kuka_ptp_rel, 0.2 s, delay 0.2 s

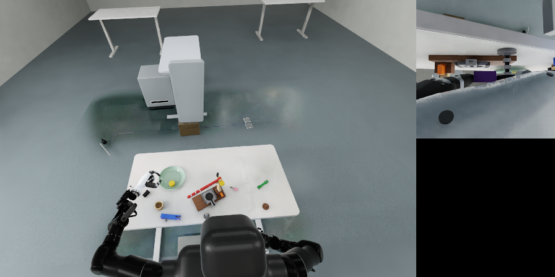R joints 18 -33 13 93 111 -14 -28, 256 -37 60, 77 40 -50, -46 89 0, 22, tips -26 117 185, -32 165 206, -38 125 157, -59 130 148, -79 136 140. L joints -27 53 -54 -74 62 -9 -6, 497 323 246, 27 -86 -44, 96 26 10, 27, tips 10 117 196, 12 178 203, 23 127 151, 45 133 146, 66 138 140. Camera -45 34 1238, 65 -2 -76, -5 -100 -2

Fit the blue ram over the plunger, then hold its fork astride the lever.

R: GRIP(0.0)
L: PTP_REL {A1 -2.91, A2 -0.87, A3 9.59, A4 -7.50, A5 11.08, A6 -3.66, A7 10.93}
L: GRIP(32.2)
